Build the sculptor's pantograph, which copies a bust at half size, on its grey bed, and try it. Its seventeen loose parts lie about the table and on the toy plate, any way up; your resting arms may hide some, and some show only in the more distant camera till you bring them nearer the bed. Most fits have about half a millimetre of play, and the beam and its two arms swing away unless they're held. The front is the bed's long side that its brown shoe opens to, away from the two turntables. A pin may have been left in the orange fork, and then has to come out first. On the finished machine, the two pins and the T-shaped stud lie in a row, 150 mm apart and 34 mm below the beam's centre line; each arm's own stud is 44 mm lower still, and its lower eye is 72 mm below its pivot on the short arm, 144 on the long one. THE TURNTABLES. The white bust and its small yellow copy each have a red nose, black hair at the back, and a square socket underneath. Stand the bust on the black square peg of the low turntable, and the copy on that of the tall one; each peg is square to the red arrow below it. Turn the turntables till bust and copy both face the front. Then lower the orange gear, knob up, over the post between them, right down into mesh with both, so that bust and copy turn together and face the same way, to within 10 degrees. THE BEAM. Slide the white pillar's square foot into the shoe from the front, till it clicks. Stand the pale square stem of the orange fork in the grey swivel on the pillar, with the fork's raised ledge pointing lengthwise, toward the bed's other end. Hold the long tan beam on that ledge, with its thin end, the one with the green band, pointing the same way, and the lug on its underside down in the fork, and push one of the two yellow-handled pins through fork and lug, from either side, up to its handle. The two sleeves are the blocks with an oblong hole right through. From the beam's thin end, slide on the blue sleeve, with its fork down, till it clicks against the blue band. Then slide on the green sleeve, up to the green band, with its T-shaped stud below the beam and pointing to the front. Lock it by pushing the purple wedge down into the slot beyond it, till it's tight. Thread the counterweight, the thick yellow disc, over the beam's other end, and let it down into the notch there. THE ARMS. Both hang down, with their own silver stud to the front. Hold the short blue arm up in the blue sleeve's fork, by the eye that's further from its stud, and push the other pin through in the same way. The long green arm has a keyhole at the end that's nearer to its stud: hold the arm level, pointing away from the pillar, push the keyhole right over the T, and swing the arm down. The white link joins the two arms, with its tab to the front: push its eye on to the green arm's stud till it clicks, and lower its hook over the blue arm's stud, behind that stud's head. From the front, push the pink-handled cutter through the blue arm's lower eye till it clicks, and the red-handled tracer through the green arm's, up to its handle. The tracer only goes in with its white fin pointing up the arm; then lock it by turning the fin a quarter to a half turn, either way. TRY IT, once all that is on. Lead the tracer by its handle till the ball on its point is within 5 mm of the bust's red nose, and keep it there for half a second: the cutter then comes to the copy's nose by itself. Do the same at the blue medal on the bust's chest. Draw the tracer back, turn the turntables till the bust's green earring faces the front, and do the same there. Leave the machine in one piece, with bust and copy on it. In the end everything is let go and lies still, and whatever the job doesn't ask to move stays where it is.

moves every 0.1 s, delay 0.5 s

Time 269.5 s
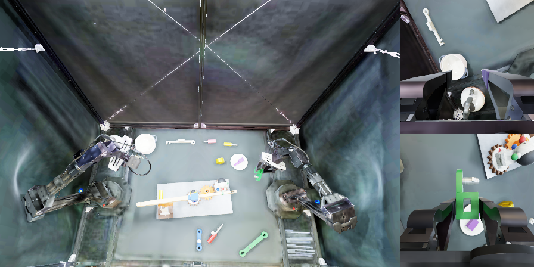C563 R573779332447584488415448509028 L423750344526594524542467584043

R485483474532470517490
R485483474532471517490
R485482475532471518490
R484481474532471518490
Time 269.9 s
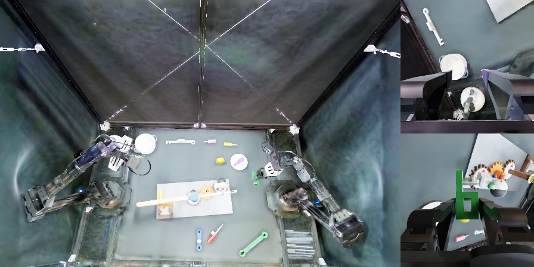C563 R567772323435576495435441453028 L423750344526594524542467584043

R483481476529474518490
R482482476527476517490
R477484483518482514490
R472487487511487511490
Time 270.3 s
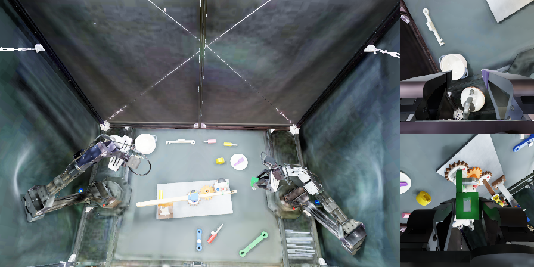C563 R563767315425566497467458416028 L423750344526594524542467584043

R475492493504493506490
R479496497501497502490
R486497501
R491496501
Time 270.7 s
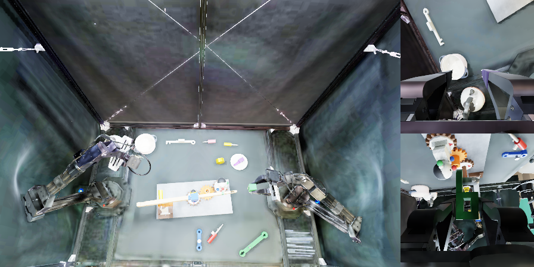C563 R557760306414551493503491400028 L423750344526594524542467584043

R495495501
R496495501
R496495501
R496495501
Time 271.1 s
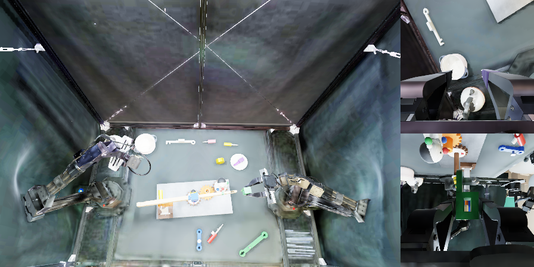C563 R550759303412546488514499401028 L423750344526594524542467584043

R496496501
R496496501
R497495501
R496495501
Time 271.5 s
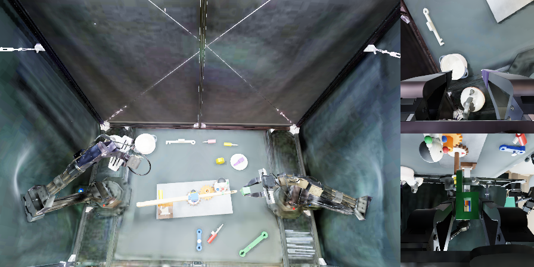C563 R550759303412546488514499401028 L423750344526594524542467584043

R496495501
R496495501
R496495501
R496495501
R497495501
R497495501
R496495501
R496495501
R497495501
R496495501
R496495501
R496495501
R497495501
R497496500
R497495501
R495495501
R493494501
R490493501
R490495499
R490494499
R491494500
R492495500
R494495501
R496495501
R496495501
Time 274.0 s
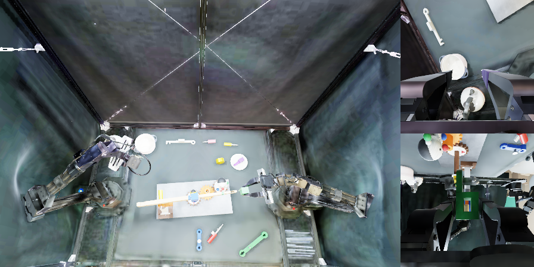C563 R548758302412546488514499401028 L423750344526594524542467584043

R496496501
R496495501
R496495501
R496494501
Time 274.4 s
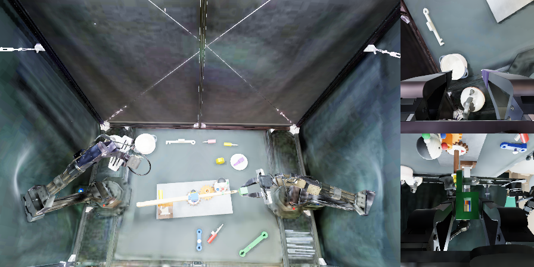C563 R547758302412546488514499401028 L423750344526594524542467584043

R496495501
R496494501
R496495501
R496495501
R496495501
R496495501
R496496501
R497496501
R497495501
R496496501
R496495500
R496494501
R496495501
R497495500
R496495501
R496494501
R496495500
R494494501498501501507
R492491501498501502500
R493492501
R492493499
R491494499
R491495499
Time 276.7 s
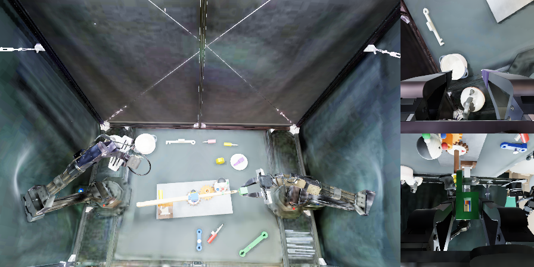C563 R547758302412546488513499401028 L423750344526594524542467584043

R491495500
R491494501
R491494500
R491495500
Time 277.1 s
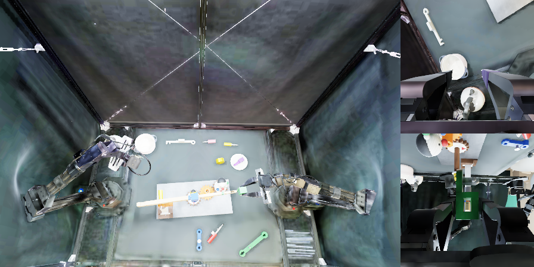C563 R545757302412545488513499401028 L423750344526594524542467584043

R491495499
R490495500
R489494499
R491495500
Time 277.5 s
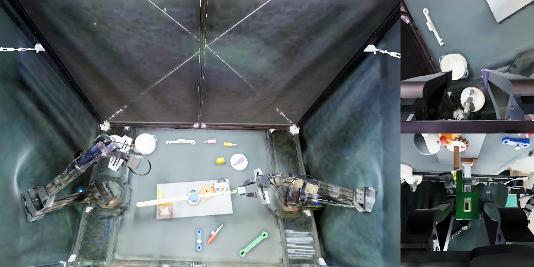C563 R544757302412545488513498401028 L423750344526594524542467584043

R492495500499499502500
R492495501499497503500
R492494501498499499500
R492495502498502495500
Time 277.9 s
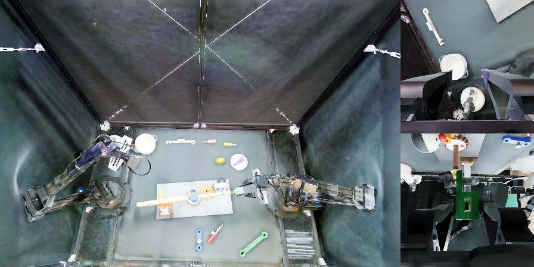C563 R542757302412545488513498401028 L423750344526594524542467584043

R493495499499504497500
R495498497500504500500
R494497498501503505500
R494498500500502507500
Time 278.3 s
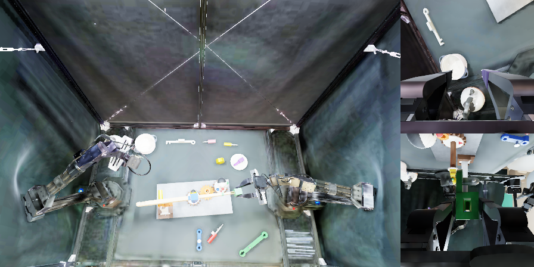C563 R540757302412545485516498401028 L423750344526594524542467584043

R494500501499500506500
R493503502498498503500
R494502504497499502500
R494501504497500499500
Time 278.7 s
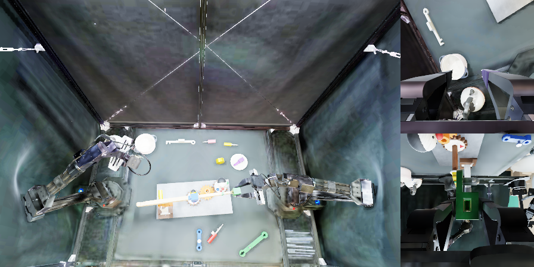C563 R539757301413547488511496401028 L423750344526594524542467584043

R493499502498500497500
R493495502499499497500
R493493502
R493494501500501497500
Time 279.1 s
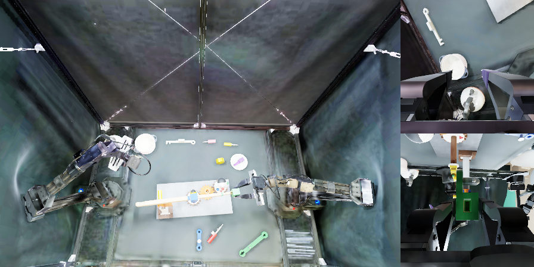C563 R537756301410541486515499401028 L423750344526594524542467584043

R493495500500503495500
R494498497500502498500
R495501498501501503500
R493499500500501503500
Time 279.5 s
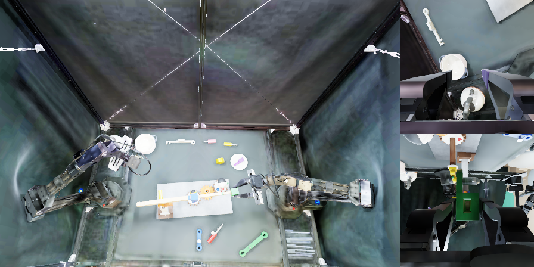C563 R536756301411544485516498401028 L423750344526594524542467584043

R492498500
R491497499
R490494499499500502500
R489492500
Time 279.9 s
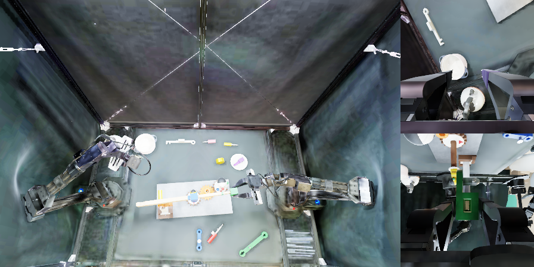C563 R535756301412546487514497401028 L423750344526594524542467584043

R488494499
R490493499
R489493499
R489494499
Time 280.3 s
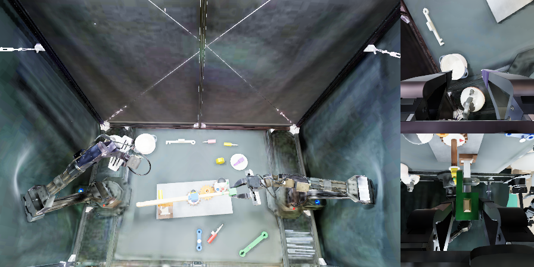C563 R533757301412545487513497401028 L423750344526594524542467584043

R490493499
R490494499
R489494499
R490494499
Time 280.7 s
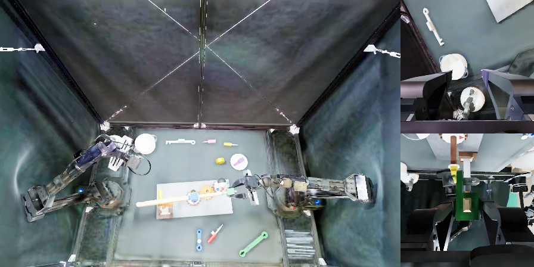C563 R531757301412545487513497401028 L423750344526594524542467584043

R492493500
R495492500
R495493500
R496494499
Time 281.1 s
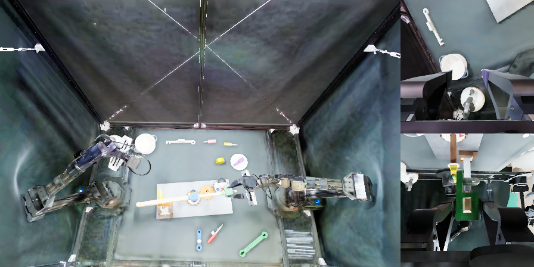C563 R529757301412545487513497401028 L423750344526594524542467584043

R496494499
R496494500
R496494500
R496494500
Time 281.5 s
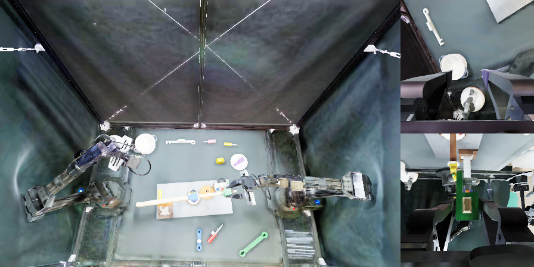C563 R528756300411545487513497401028 L423750344526594524542467584043

R496495500
R498497500500501500500
R500500499501500500500
hold
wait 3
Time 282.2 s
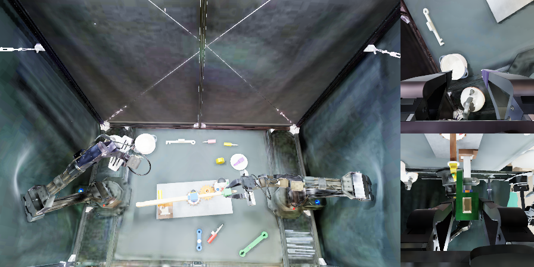C563 R528756300412545487513497401028 L423750344526594524542467584043

hold
hold
hold
R500501500500500499523
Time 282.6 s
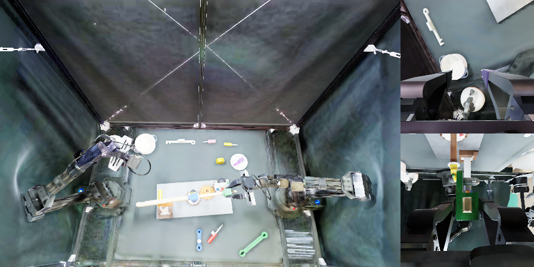C563 R528756300412545487513498401028 L423750344526594524542467584043

R500499500500500500523
R500500500500500500514
hold
hold
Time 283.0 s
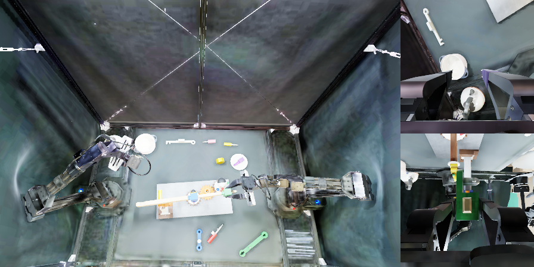C563 R528756300412545487513498401028 L423750344526594524542467584043

hold
hold
R504497500
R507494500
